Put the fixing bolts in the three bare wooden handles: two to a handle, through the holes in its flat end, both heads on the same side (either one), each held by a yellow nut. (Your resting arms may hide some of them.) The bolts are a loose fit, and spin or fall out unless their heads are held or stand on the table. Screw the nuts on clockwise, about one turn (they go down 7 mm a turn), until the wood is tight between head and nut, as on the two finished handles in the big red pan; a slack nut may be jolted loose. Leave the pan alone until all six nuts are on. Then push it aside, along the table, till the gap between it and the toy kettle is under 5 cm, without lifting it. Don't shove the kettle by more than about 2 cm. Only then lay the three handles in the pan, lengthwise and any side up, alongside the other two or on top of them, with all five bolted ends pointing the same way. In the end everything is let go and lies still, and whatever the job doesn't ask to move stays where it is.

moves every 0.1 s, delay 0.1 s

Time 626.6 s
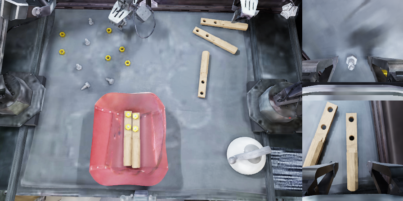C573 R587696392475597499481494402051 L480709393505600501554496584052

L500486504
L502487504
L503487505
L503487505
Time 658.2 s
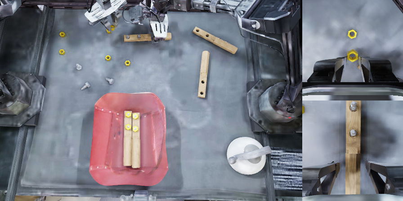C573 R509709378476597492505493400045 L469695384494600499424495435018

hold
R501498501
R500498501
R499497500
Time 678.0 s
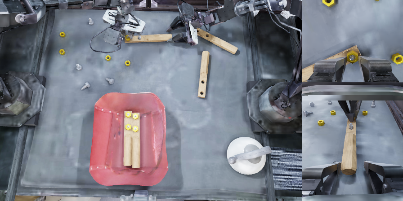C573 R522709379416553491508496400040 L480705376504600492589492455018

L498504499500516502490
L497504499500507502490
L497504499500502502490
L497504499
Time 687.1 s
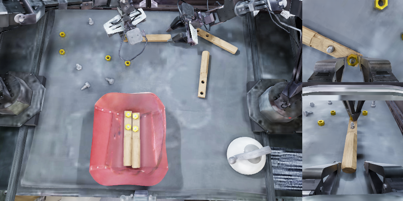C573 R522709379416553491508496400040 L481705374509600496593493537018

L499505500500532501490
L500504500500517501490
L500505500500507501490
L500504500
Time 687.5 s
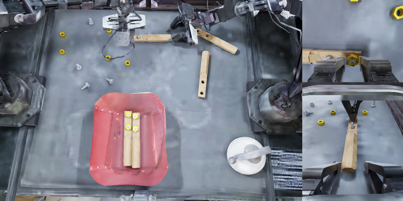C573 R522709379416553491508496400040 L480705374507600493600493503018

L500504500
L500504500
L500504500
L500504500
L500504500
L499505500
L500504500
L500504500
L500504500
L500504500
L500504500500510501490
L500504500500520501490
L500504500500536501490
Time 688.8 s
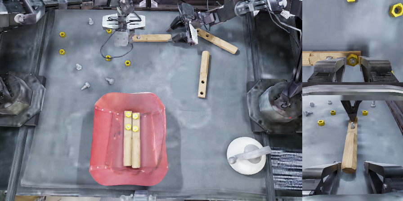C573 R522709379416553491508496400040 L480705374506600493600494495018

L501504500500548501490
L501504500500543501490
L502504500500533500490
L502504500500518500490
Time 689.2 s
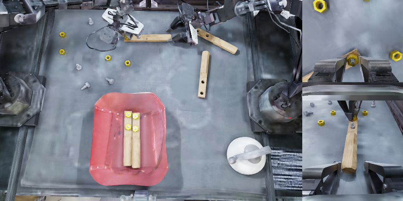C573 R522709379416553491508496400040 L479705375502600491584494446018

L502504500500508501490
L502504500
L502504500
L502504500
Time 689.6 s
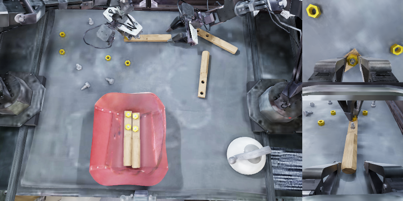C573 R522709379416553491508496400040 L479705376501600491578494438017

L502504500
L502504500
L502504500
L502504500
L502504500
L501505499
L502504500
L502504500
L502504500
L501502500500500500490
L500500500500498500490
L500500500500498500519
L499501500500498501519
L500500501500499500515
L497500503
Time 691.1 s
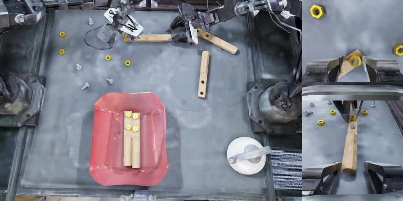C573 R522709379416553491508496400040 L480705375501600491578493438033

L497500503
L497500503
L497500503
L497500503
L497500503
L498497502500497501500
L499493502501494500500
L500492501501475500500
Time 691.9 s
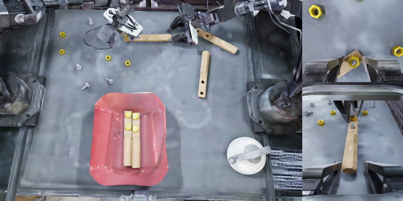C573 R522709379416553491508496400040 L479705375500600490580494440034

L502492502501457499500
L502493501501446499500
L504492501502442498500
L504493502501440498500
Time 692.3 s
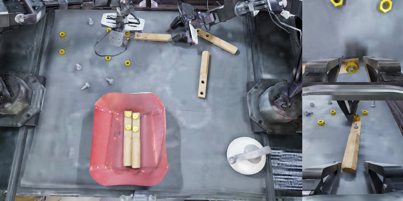C573 R522709379416553491508496400040 L479705374503600492600496492034

L504493502501440498500
L503493501502440498500
L504493502502440498500
L504492501502441498500
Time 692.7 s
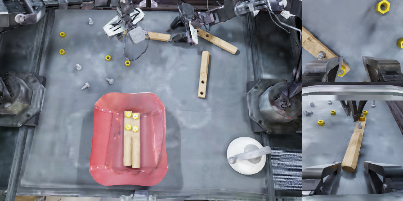C573 R522709379416553491508496400040 L480705373506600497576497565034

L505491501502441498500
L505492502502440498500
L506492502503440497500
L506492502503441497500
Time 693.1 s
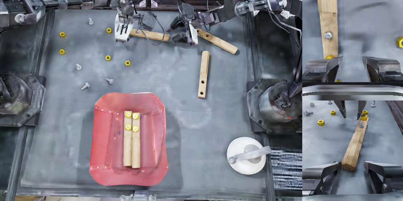C573 R522709379416553491508496400040 L482705374505600503507497600034

L506492501503441497500
L507491501502441498500
L507490502503441498500
L507491501503441498500
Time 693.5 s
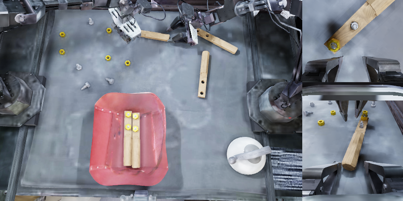C573 R522709379416553491508496400040 L483706375499600506434495575034

L508491502503441497500
L508491502503441497500
L507491501503441498500
L506491501503453498500
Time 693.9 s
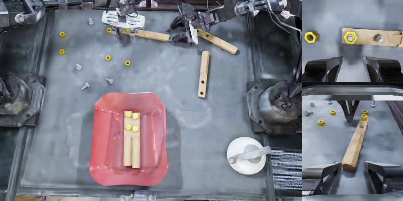C573 R522709379416553491508496400040 L482706378494600505400494505034

L506491501502465498500
L507491500502482498500
L507491500502493498500
L507491501
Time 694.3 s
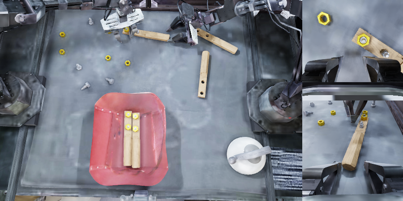C573 R522709379416553491508496400040 L481706378491600502407493465034

L507491501502501498500
L507491501502501498500
L508491501502501497500
L507491500502501497500
L506492500502501498500
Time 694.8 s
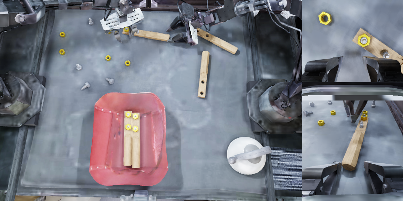C573 R522709379416553491508496400040 L481706378491600503407493464034

L505494500
L503497499
L501498500
hold
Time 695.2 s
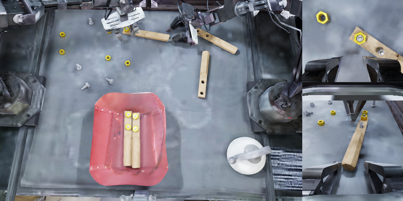C573 R522709379416553491508496400040 L482704378493600504407495464034

hold
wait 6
L501495499
L500490500
L501487506499505499500
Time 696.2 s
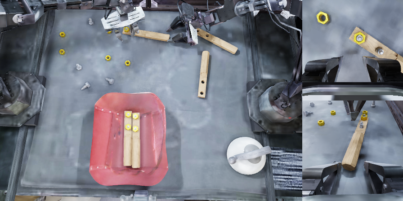C573 R522709379416553491508496400040 L482702379493600504407495464034

L502487512499510499500
L502492519498515499500
L500497527498518500500
L499505526497515501500
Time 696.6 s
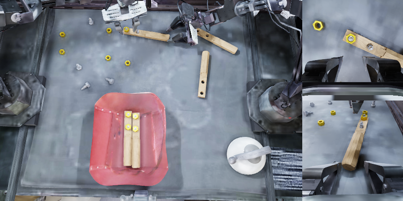C573 R522709379416553491508496400040 L485697382496600505402497480034

L498508521497511501500
L498509512498506501500
L497509506
L497509503
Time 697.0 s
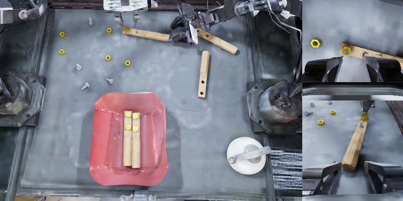C573 R522709379416553491508496400040 L486696387497600504400497493034

L497509502
L497509503
L497509502
L497506502
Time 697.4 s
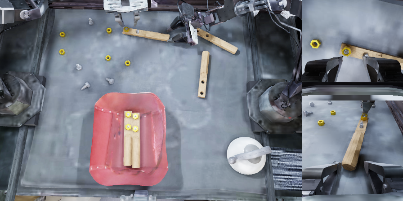C573 R522709379416553491508496400040 L486697387496600504400497493034

L498503502
L499502501
hold
hold
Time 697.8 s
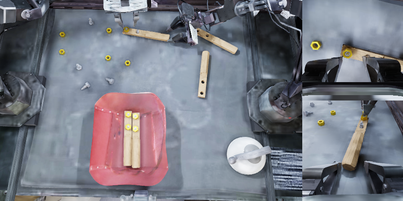C573 R522709379416553491508496400040 L485698388496600503400496493034

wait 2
L496502498500493500500
L492503497500487500500
L491508496499487501500
L493508497500490500500
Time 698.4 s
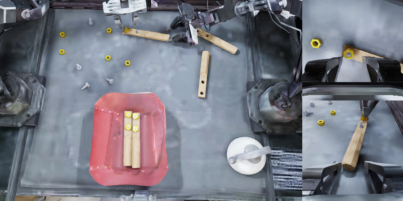C573 R522709379416553491508496400040 L484701388495600502402495483034

L496507498500495500500
L497507498
L497505498
L497504498
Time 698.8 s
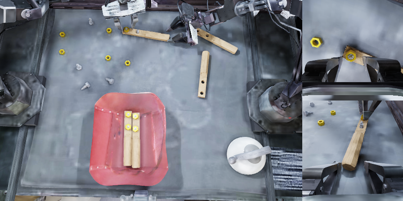C573 R522709379416553491508496400040 L483703388495600502402496479034

L497503498
L497502498
L497502498
L497502498
L498503497
L498501499
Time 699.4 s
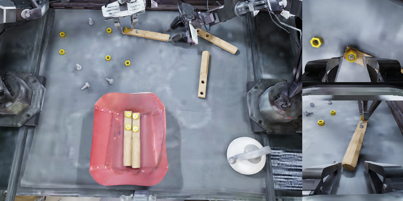C573 R522709379416553491508496400040 L483704388495600502402495479034

hold
hold
hold
L501500500501500499466
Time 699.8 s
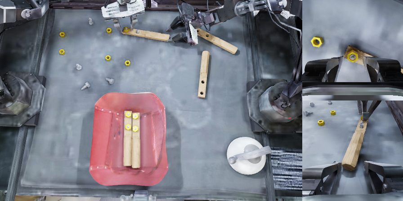C573 R522709379416553491508496400040 L482704387494600502403495478034

L500500499500500499466
L500498500500500500479
L500498500500500500483
L502497497501497500483
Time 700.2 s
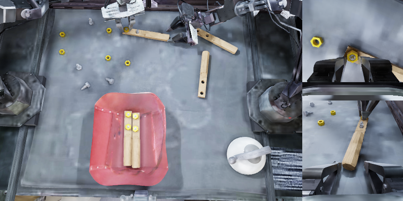C573 R522709379416553491508496400040 L482704387495600502403495478018

L503498493501494500483
L504498488500492500490
L505498484500492500490
L507498482500492500490
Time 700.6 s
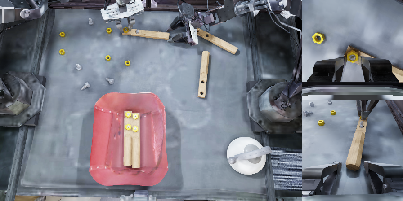C573 R522709379416553491508496400040 L482704387494600501405495468018

L509499480500492499490
L508498480500492499490
L507498481500493499490
L506498486500497500490
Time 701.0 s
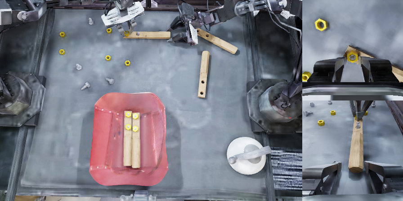C573 R522709379416553491508496400040 L482704382494600501411495455018

L505499490
L504499492
L504499494
L504499494
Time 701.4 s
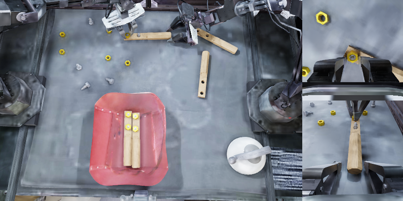C573 R522709379416553491508496400040 L483704381494600501411495454018

L504499494
L503499495
L502499496
L501499498
hold
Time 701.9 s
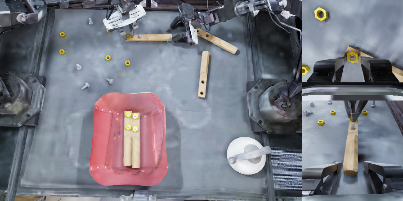C573 R522709379416553491508496400040 L484704379494600501410495456018

hold
L499498502
L499499502
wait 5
L499504500501507500490
L497508499501515500490
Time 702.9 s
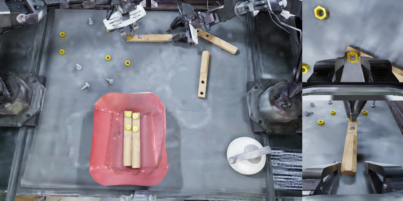C573 R522709379416553491508496400040 L484704379494600501410495457018

L497508498500535500490
L497508498500550501490
L498507499500547501490
L498507498499538501490
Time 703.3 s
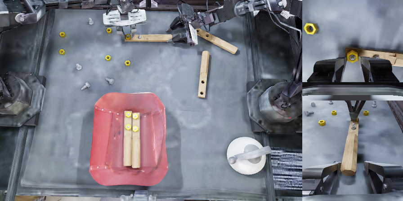C573 R521709378416553490509496401040 L485704379497600504400497497018

R501500502 L499508496499522501490
R501500502 L499508497499510502490
R501500502 L499508497499504502490
L500508496499503502490
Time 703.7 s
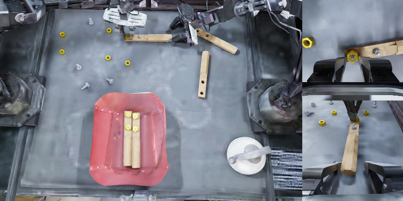C573 R521709378416553490509496401040 L485704379498600506402497520018

L500508496499503501490
L500508496499503501490
L500507497499503501490
L500507496
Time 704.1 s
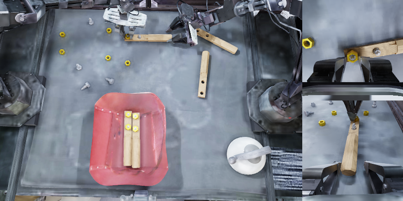C573 R521709378416553490509496401040 L485704379498600506402497522018

L500506496
L499507497
L500506496
L499507497
L500506497
L499507497
L500507496
L499507496499510502490
L499508496499519502490
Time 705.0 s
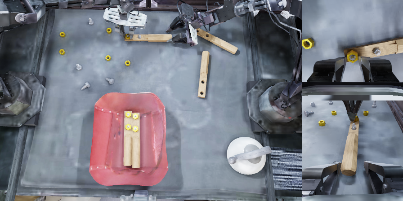C573 R521709378416553490509496401040 L485704378498600506403497524019

L498508497499537502490
L499507497499549501490
L498507497499544502490
L500507498499533501490
